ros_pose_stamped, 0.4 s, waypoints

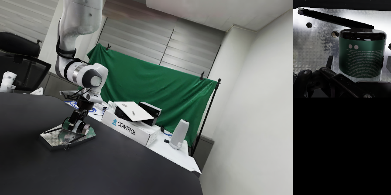R 607 44 44, -4 5 -100, 94 33 -2, 84. Camera 81 -367 349, 98 22 -4, 21 -90 37
pose: {position: {x: 0.6075, y: 0.0439, z: 0.0436}, orientation: {x: -0.577, y: -0.816, z: -0.009, w: 0.031}}
gripper: {position: 0.0843}

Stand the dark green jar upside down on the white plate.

pose: {position: {x: 0.6007, y: 0.0371, z: 0.0497}, orientation: {x: -0.575, y: -0.802, z: 0.096, w: -0.128}}
